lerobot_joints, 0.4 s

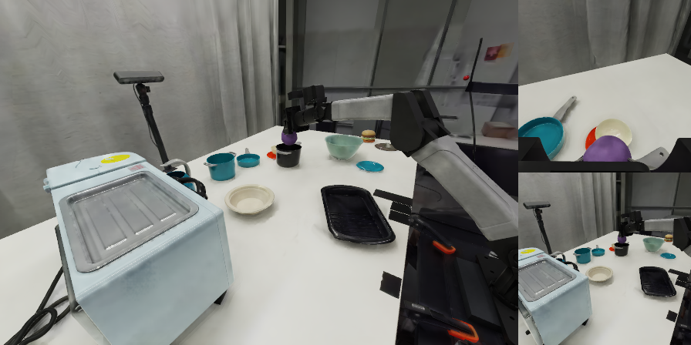R joints -29 146 136 -8 0 0, 619 -342 149, 83 -45 -32, -48 -88 0, 44. Camera 265 423 388, 50 -73 -46, -84 -54 -5
{"j1.pos": -29.0, "j2.pos": 145.9, "j3.pos": 135.8, "j4.pos": -8.3, "j5.pos": -0.5, "j6.pos": -0.1, "grip.pos": 60}

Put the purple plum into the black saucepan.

{"j1.pos": -29.1, "j2.pos": 149.2, "j3.pos": 135.9, "j4.pos": -8.7, "j5.pos": -0.5, "j6.pos": -0.1, "grip.pos": 51}
